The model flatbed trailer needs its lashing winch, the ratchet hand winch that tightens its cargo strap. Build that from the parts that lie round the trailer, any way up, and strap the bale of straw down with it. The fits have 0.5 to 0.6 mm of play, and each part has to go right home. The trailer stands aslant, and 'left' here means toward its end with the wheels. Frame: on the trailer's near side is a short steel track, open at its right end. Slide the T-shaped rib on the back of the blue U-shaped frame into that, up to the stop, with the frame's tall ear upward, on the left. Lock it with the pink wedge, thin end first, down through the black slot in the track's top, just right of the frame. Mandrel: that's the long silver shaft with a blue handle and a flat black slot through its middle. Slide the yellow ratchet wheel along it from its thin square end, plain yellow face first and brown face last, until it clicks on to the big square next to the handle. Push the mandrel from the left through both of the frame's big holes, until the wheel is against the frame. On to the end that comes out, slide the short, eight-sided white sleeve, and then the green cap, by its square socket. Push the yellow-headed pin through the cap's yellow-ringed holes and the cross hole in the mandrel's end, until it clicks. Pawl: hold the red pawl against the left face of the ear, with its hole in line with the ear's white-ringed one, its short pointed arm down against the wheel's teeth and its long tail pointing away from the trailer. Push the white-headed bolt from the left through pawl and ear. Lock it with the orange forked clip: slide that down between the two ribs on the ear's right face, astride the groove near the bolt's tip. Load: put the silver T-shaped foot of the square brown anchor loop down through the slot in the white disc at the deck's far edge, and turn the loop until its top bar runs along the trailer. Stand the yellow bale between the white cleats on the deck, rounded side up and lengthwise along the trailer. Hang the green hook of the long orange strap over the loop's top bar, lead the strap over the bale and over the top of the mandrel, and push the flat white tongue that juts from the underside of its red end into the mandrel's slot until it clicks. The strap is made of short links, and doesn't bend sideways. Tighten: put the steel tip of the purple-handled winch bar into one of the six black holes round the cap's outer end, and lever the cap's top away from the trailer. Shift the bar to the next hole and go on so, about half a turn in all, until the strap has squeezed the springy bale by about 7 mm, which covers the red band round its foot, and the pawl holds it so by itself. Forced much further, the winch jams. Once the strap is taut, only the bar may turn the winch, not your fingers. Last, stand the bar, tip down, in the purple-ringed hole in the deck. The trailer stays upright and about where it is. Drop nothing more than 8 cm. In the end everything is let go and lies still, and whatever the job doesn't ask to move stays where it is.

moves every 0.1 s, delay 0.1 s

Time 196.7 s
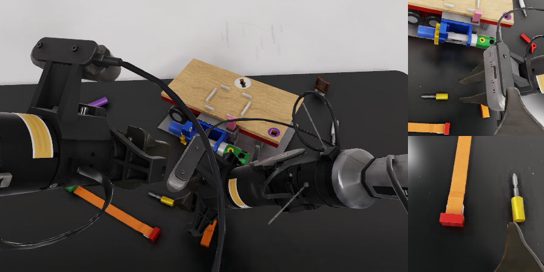C551 R489629323437571530543500590031 L485575308549570552585475454033

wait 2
R498503501
R495507502
R490514504500500501500
R488517504
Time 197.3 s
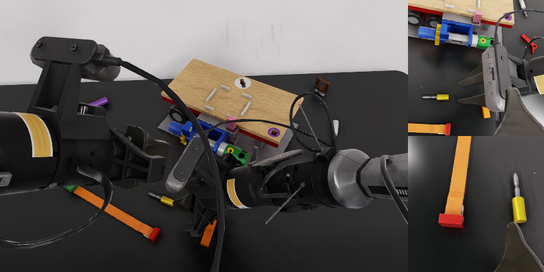C551 R488632323437571530543500590031 L485575308549570552585475453033

R489515504
R490512504
R491509504
R493508504
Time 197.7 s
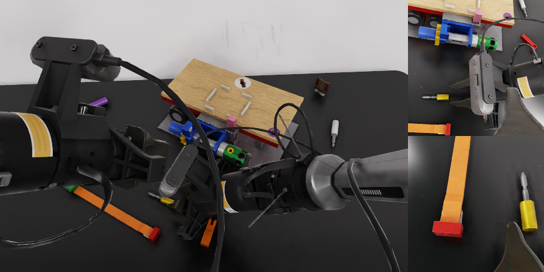C551 R485637325437571530543500590031 L485575308549570552585475453033

R494507503
R494506502
R494506502
R494506502
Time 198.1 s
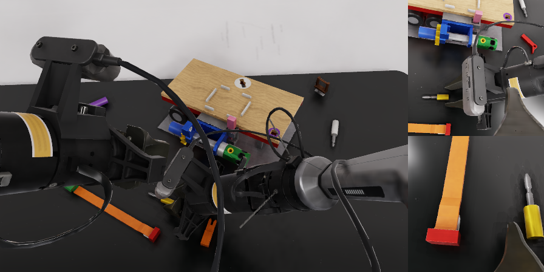C551 R483640326437571530543500590031 L485575308549570552585475453033

R495505502
R497502501
hold
hold
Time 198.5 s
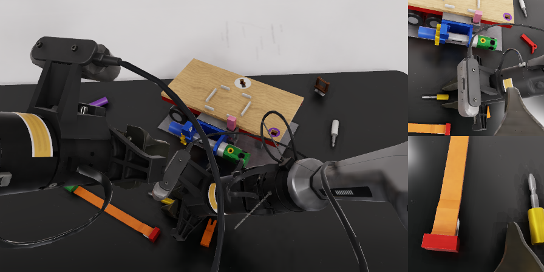C551 R482641326437571530543500590031 L485575308549570552585475454033

hold
hold
hold
hold
hold
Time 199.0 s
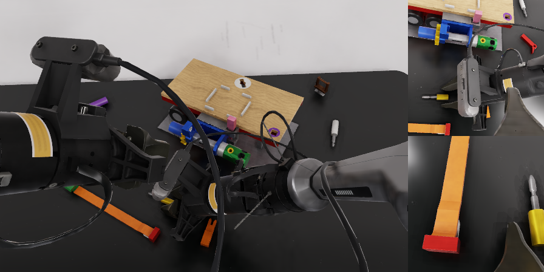C551 R482641326436571530543500590031 L485575308549570552585475454033

R500500500501500500468
R500500500501500500468
R500500500500500500483
R501501500500501500490
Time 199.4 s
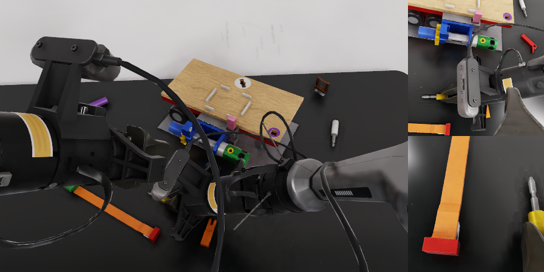C551 R482641326436571530543500590010 L485575308549570552585475454033

R501501500500501500490
R501501500500500500490
hold
R501501499
